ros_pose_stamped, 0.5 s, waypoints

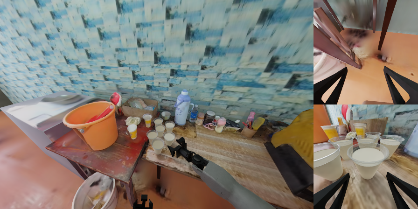R 603 -69 54, 80 56 -22, 58 -82 0, 89. L 376 162 -301, 79 10 -61, 1 -99 -14, 90. Base. Camera 148 60 657, 88 0 -48, 0 -100 0
right_pose: {position: {x: 0.6031, y: -0.0685, z: 0.0540}, orientation: {x: -0.745, y: -0.237, z: -0.595, w: 0.187}}
right_gripper: {position: 0.0888}
left_pose: {position: {x: 0.3757, y: 0.1616, z: -0.3012}, orientation: {x: -0.897, y: 0.024, z: -0.437, w: 0.066}}
left_gripper: {position: 0.0895}
base: {forward: 0.0000, left: 0.0000, turn_left: 0.000}

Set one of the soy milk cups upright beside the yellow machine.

right_pose: {position: {x: 0.6211, y: -0.0564, z: 0.0480}, orientation: {x: -0.745, y: -0.236, z: -0.595, w: 0.187}}
right_gripper: {position: 0.0835}
left_pose: {position: {x: 0.3756, y: 0.1616, z: -0.3014}, orientation: {x: -0.897, y: 0.024, z: -0.437, w: 0.066}}
